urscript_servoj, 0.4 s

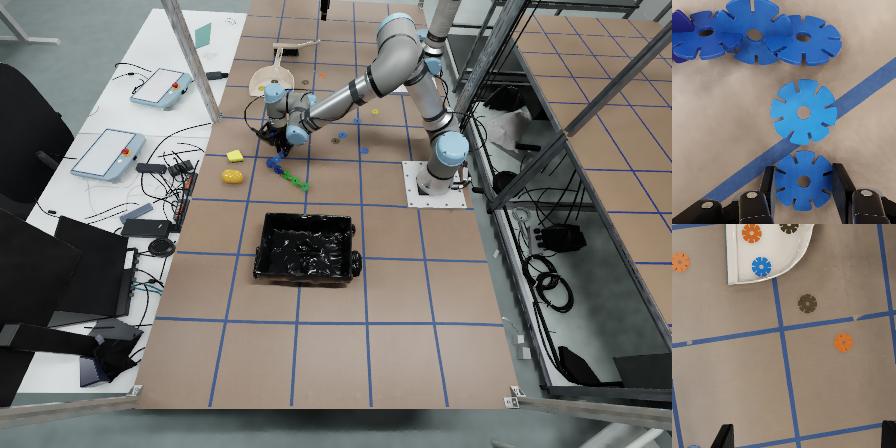R joints 92 -93 90 -93 -94 10, 495 -238 373, 9 -6 -99, -13 -99 5, 88. L joints -93 -128 -90 -49 92 -56, 671 219 14, 0 0 -100, 82 -57 0, 38. Camera 460 1130 1018, -3 -48 -88, -100 -1 5
servoj([1.6029, -1.6281, 1.5720, -1.6228, -1.6327, 0.1662]) # right
rq_move(0) # right
servoj([-1.6177, -2.2377, -1.5710, -0.8597, 1.6132, -0.9784]) # left
rq_move(143) # left

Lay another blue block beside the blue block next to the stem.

servoj([-1.6220, -2.2303, -1.5528, -0.8924, 1.6133, -0.9822]) # left
rq_move(127) # left
